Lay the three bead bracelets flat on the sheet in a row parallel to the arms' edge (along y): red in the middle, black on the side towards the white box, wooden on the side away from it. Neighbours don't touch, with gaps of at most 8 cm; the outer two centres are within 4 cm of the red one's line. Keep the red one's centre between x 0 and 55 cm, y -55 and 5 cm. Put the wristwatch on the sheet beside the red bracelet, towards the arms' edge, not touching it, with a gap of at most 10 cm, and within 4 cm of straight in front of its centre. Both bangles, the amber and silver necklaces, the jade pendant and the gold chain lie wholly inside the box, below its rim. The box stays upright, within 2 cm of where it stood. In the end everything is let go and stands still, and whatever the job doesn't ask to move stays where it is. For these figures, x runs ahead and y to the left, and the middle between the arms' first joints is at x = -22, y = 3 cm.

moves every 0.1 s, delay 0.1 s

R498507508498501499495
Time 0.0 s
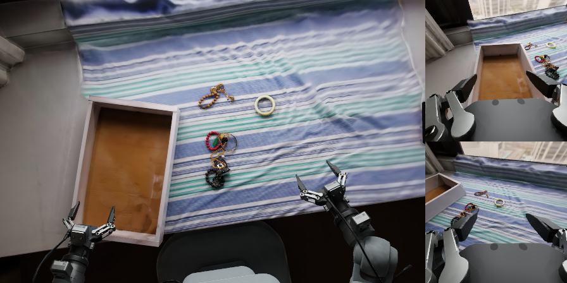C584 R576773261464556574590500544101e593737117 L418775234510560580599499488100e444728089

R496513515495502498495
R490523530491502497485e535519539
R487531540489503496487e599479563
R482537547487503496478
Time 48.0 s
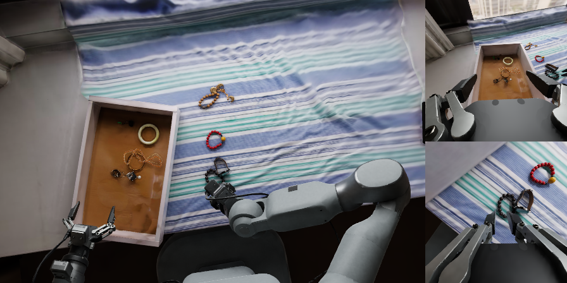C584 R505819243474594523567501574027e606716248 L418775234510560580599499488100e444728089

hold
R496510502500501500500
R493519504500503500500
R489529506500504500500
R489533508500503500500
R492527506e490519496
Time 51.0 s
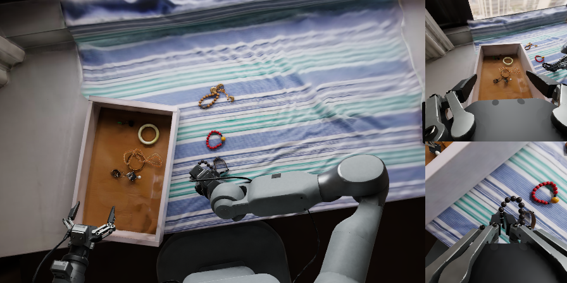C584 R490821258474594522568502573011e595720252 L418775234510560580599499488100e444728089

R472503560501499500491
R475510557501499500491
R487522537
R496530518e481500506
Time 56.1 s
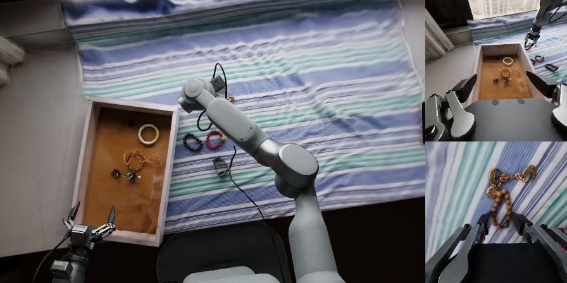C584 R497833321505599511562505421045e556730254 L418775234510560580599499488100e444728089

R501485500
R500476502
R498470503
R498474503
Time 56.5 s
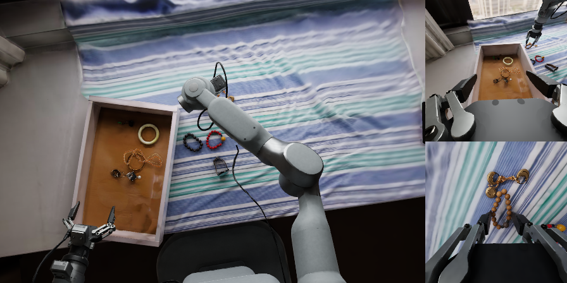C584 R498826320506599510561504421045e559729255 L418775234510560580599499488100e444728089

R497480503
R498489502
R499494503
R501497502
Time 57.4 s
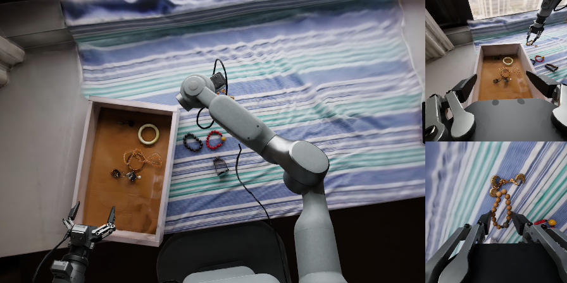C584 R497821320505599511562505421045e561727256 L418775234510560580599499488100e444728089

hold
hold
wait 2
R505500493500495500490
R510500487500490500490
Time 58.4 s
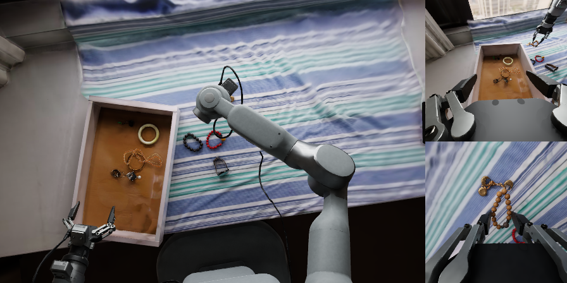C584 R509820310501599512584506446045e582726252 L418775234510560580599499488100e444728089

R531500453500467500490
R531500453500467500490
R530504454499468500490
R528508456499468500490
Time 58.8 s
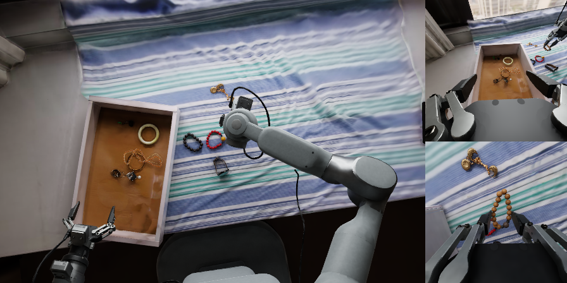C584 R523820294496599512599506489045e602723246 L418775234510560580599499488100e444728089

R518523470499481500490
R509536482499494500490
R502532490
R502523494
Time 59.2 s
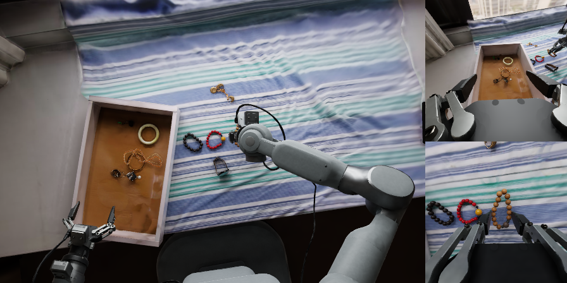C584 R528830286494599511600506505045e610722241 L418775234510560580599499488100e444728089

R499512498500500500520
R499507497499500500520
R499504497499500500518
R498503497500500500506
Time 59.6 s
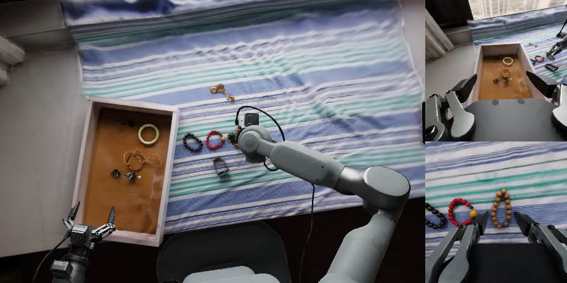C584 R528832287494599511600505505063e609724241 L418775234510560580599499488100e444728089

R498502497
R498502496
R499502496
R499502497
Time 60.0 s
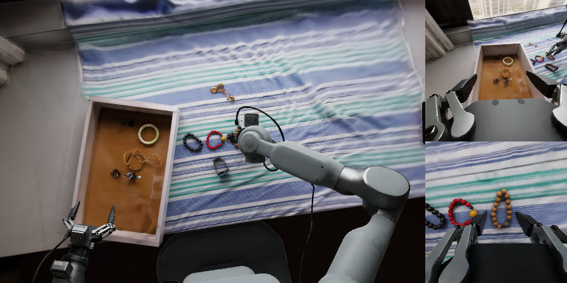C584 R528833286494599511600505505064e609724241 L418775234510560580599499488100e444728089

hold
hold
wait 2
R500491500
R500481500
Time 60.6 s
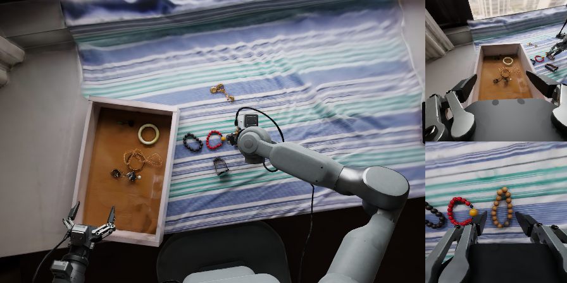C584 R528832285494599510600505505064e609723241 L418775234510560580599499488100e444728089

R499465507
R498453513
R492463529504488501491
R489479542507476502491
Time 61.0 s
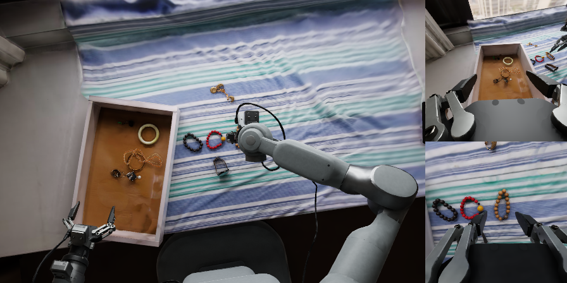C584 R526819289493599511599506513062e609718244 L418775234510560580599499488100e444728089

R489494551507474501484
R490501554507474501489
R489502556507474501484
R498501559509474499489
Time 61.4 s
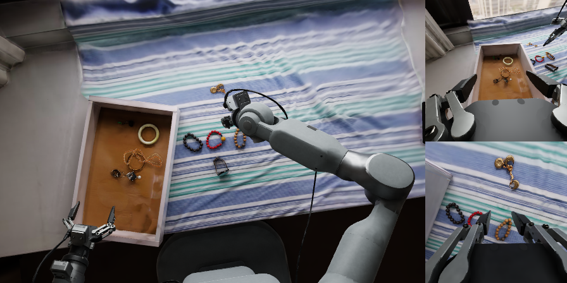C584 R518818308481597515585508551044e603710251 L418775234510560580599499488100e444728089

R501500556509478498487
R501502544506483499492e470481517
R499501531504488499493e475482513
R503499525503493499500
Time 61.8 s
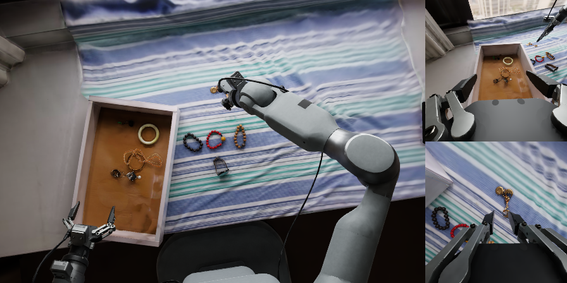C584 R515819325477595518568502573031e592699260 L418775234510560580599499488100e444728089

R503499514502497499500
R503498507
R501498503
R500498502
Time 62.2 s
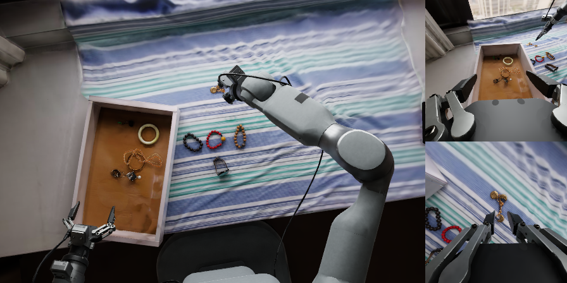C584 R516819328477595519566501575029e589697261 L418775234510560580599499488100e444728089

R501498502
R501498502
R501499502
R501499501
hold
R499510503
R497520505
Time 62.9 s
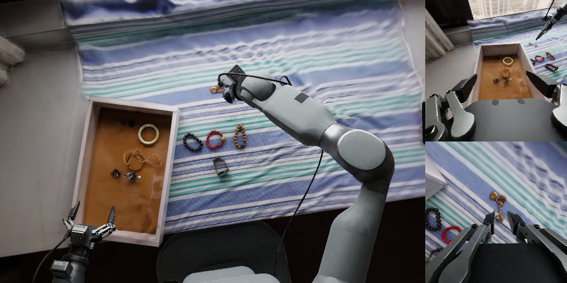C584 R516819329477595520566500575029e587698262 L418775234510560580599499488100e444728089

R494531505499501500500
R494535506e473516504
R496528505e476510504
R501520504
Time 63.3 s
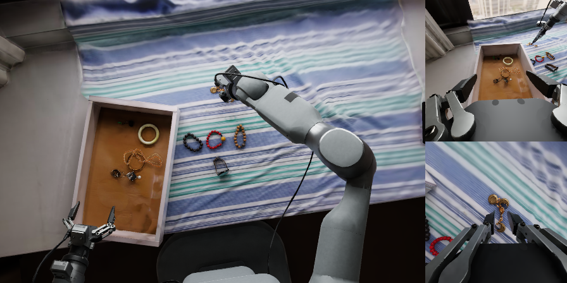C584 R512831331477595519566501575029e580703263 L418775234510560580599499488100e444728089

R502510503500501500471
R500505500500501500471
R499501499500500501481
R499501499500500501490
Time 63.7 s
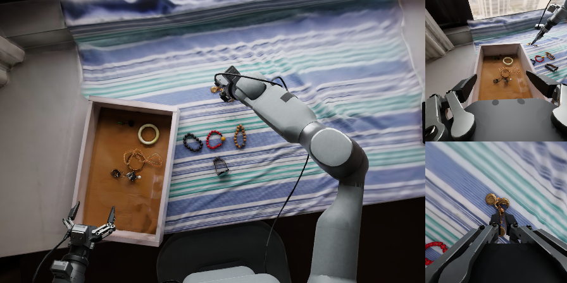C584 R513833332477595520567501574011e577704263 L418775234510560580599499488100e444728089

R499501498500500500490
R500501498500500500490
R500491498
R500480499
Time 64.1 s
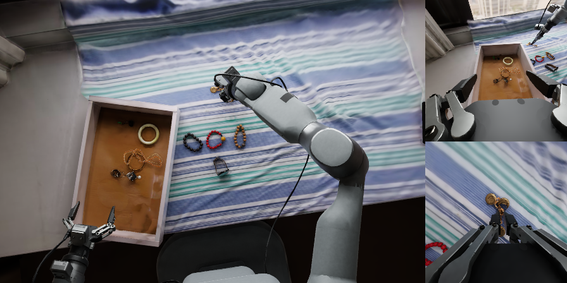C584 R513833331477595519567501575011e578702263 L418775234510560580599499488100e444728089

R499465503e507470504
R497456503e508463504
R500463503
R501474501
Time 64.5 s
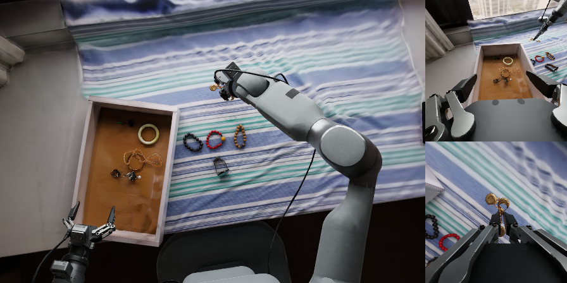C584 R513819332476595520567501574011e581694264 L418775234510560580599499488100e444728089

R500488499
R500495501e497492501
Re496494502
R500499502
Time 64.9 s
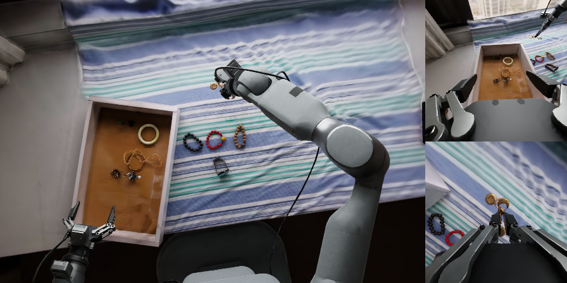C584 R513816331477595519567501574011e582690264 L418775234510560580599499488100e444728089

R499498502
R499498501
R499498501
hold
hold
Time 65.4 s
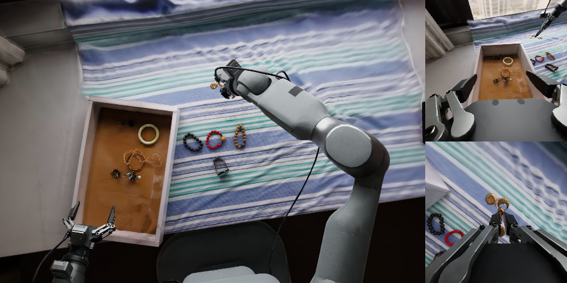C584 R513816331477595520567501574011e582689264 L418775234510560580599499488100e444728089

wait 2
R492493496501499500490
R484486492502497500490
R467474483503495500490
R457466478503494500490e487470503
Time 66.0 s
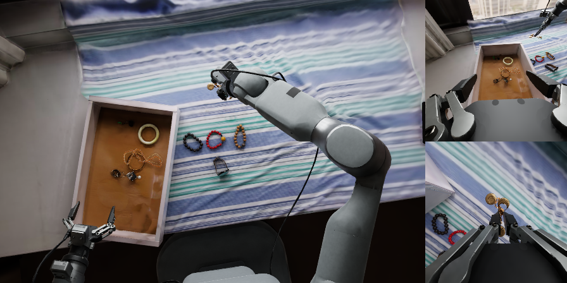C584 R508811329477595522565498576011e580685264 L418775234510560580599499488100e444728089

R443462471504491501490e480467503
R443464471506490500490
R442472467506490500490
R436476465506489500490
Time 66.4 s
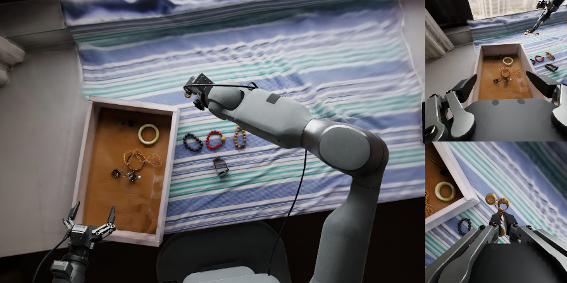C584 R486797318474593526555492583011e572676265 L418775234510560580599499488100e444728089

R434487464505489500490
R433494465505490501490
R437511466505490501490
R440525466505490500490
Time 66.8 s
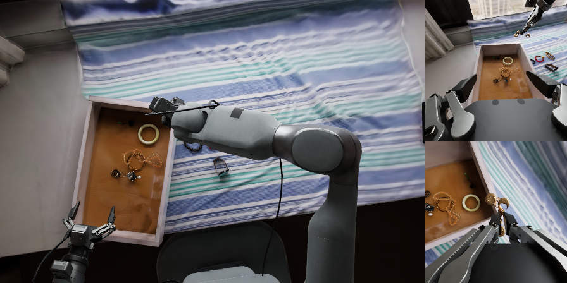C584 R459794305469590530543485589011e558678266 L418775234510560580599499488100e444728089

R459547476503495500490
R476562486e476559496
R495564496e489561494
R496555495
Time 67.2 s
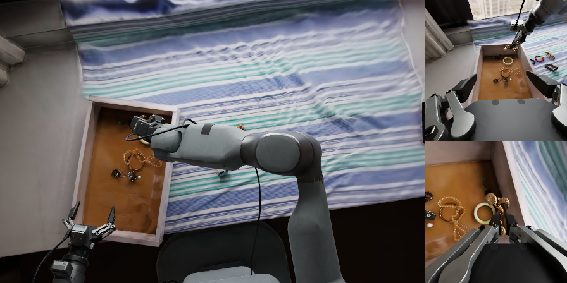C584 R448815298468589531538482591011e546693265 L418775234510560580599499488100e444728089

R496536498
R499524499
R501512501499501500518
R500506500499500500518
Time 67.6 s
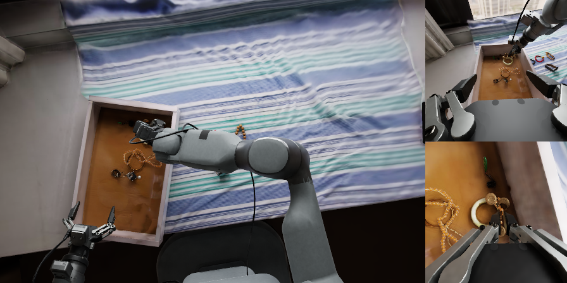C584 R447826297468590531539483591012e544704263 L418775234510560580599499488100e444728089

R500502500500500500515
R500501499500500500505
hold
hold
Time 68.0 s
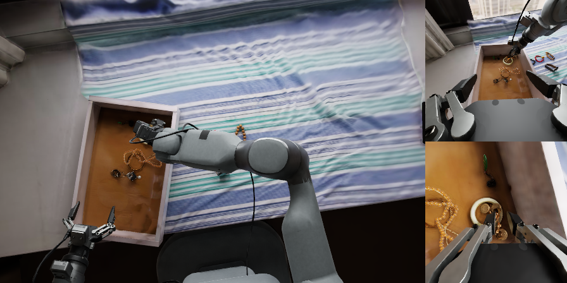C584 R447826297468590531538482591028e544705263 L418775234510560580599499488100e444728089

hold
R500489499
R501478500
R500455502
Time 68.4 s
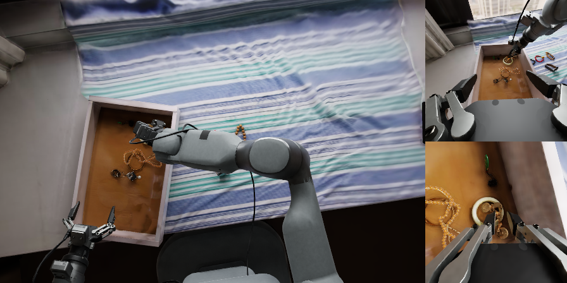C584 R447823297468590530538483591028e546702264 L418775234510560580599499488100e444728089

R501440501
R506431492501500501511e528465508
R513430483500500501511e534463506
R520442473499499501524
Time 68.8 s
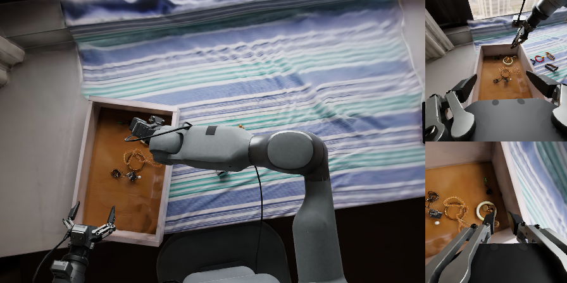C584 R451799294469590531540483590036e555690266 L418775234510560580599499488100e444728089

R522451471501498500518
R519470475500498500518e518466499
R511480482500499500509e507467498
R509491494501500499505
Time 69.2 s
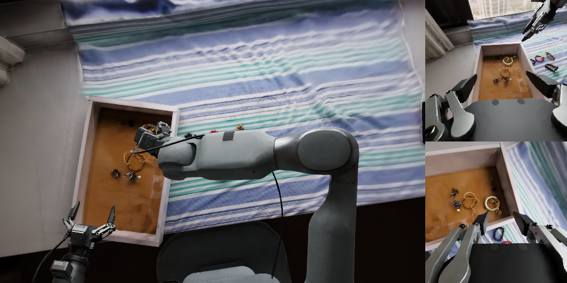C584 R458784285468590530539484591059e564679266 L418775234510560580599499488100e444728089

R504497499
R502500501
R502500502
R501500502
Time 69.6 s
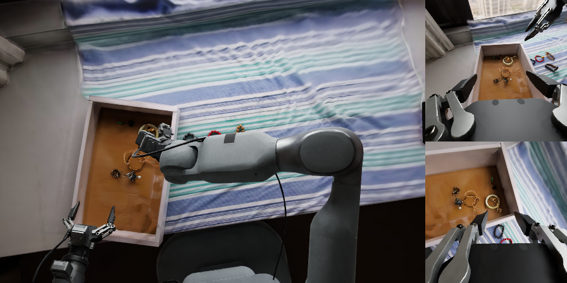C584 R458784284468590530539483591060e564676266 L418775234510560580599499488100e444728089

R501500502
hold
hold
hold
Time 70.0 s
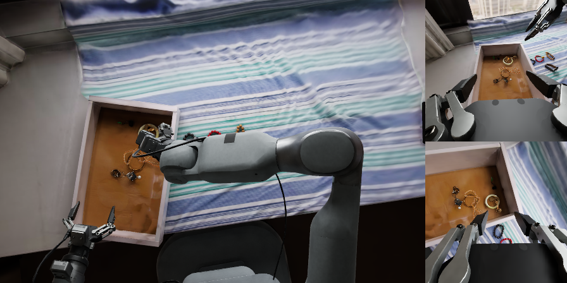C584 R459784285469590531539483591060e564675266 L418775234510560580599499488100e444728089

hold
hold
hold
hold
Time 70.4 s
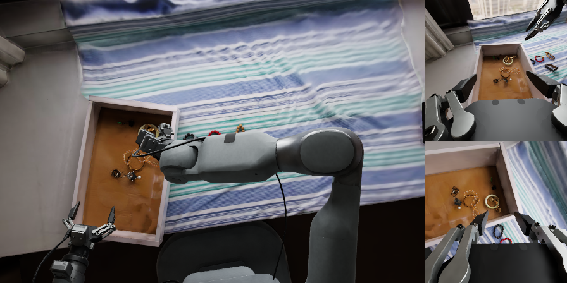C584 R459784285469590531539483591060e564675266 L418775234510560580599499488100e444728089

hold
hold
hold
hold
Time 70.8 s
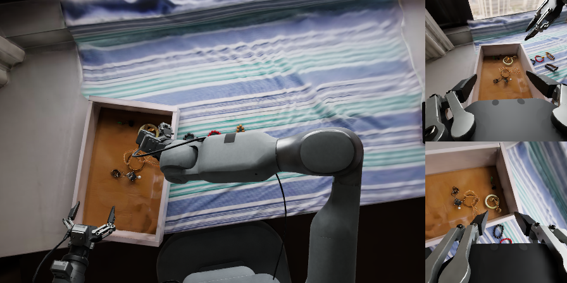C584 R459784285469590531539483591060e564675266 L418775234510560580599499488100e444728089

done
